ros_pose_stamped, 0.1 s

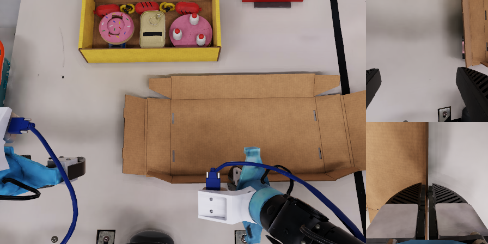R 183 -127 188, 33 18 -93, -94 -2 -34, 2. L 204 208 274, 32 -23 -92, -7 -97 22, 95. Camera 122 -29 834, 27 1 -96, 0 -100 -1
right_pose: {position: {x: 0.1825, y: -0.1268, z: 0.1882}, orientation: {x: -0.712, y: 0.676, z: -0.058, w: 0.182}}
right_gripper: {position: 0.0025}
left_pose: {position: {x: 0.2044, y: 0.2081, z: 0.2738}, orientation: {x: 0.979, y: -0.016, z: 0.167, w: 0.116}}
left_gripper: {position: 0.0946}

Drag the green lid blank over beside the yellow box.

right_pose: {position: {x: 0.1846, y: -0.0775, z: 0.1885}, orientation: {x: -0.700, y: 0.675, z: -0.074, w: 0.220}}
right_gripper: {position: 0.0000}
left_pose: {position: {x: 0.1965, y: 0.2062, z: 0.2698}, orientation: {x: 0.980, y: -0.020, z: 0.157, w: 0.119}}
left_gripper: {position: 0.0960}
